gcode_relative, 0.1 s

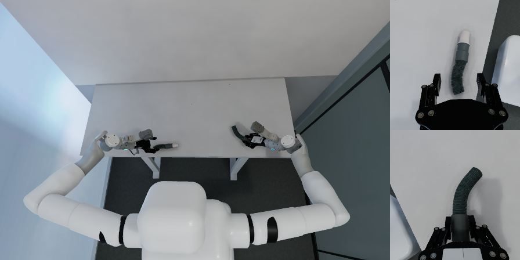R 436 -303 47, 37 61 -69, 86 -51 1, 28. L 404 182 76, 21 -68 -71, -96 -27 -3, 58. Camera 15 -36 1194, 39 1 -92, -1 -100 -1

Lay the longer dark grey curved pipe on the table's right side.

T1 G91 G1 X0.0 Y-1.1 Z-3.4 A-0.3 B0.2 C-0.6 S9.9
T2 G91 G1 X0.0 Y1.6 Z-0.3 A-0.2 B0.4 C0.4 S58.3
